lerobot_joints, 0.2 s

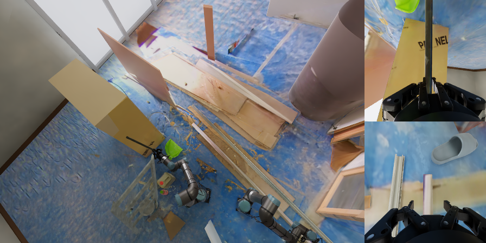R joints -23 -72 106 -135 -92 -168, -121 -837 113, -10 -16 -98, -82 57 0, 88. L joints 131 -87 117 -193 -67 -15, 323 818 423, 41 87 -27, -91 39 -13, 21. Camera -1 7 2595, 30 25 -92, 25 -95 -17
{"right_j1.pos": -23.2, "right_j2.pos": -71.7, "right_j3.pos": 105.8, "right_j4.pos": -134.7, "right_j5.pos": -91.9, "right_j6.pos": -168.5, "right_grip.pos": 100, "left_j1.pos": 130.5, "left_j2.pos": -86.8, "left_j3.pos": 116.9, "left_j4.pos": -192.8, "left_j5.pos": -67.0, "left_j6.pos": -14.7, "left_grip.pos": 24}

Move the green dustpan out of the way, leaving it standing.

{"right_j1.pos": -23.2, "right_j2.pos": -71.7, "right_j3.pos": 105.8, "right_j4.pos": -134.7, "right_j5.pos": -91.9, "right_j6.pos": -168.5, "right_grip.pos": 100, "left_j1.pos": 130.5, "left_j2.pos": -87.8, "left_j3.pos": 116.6, "left_j4.pos": -191.4, "left_j5.pos": -67.1, "left_j6.pos": -15.0, "left_grip.pos": 0}
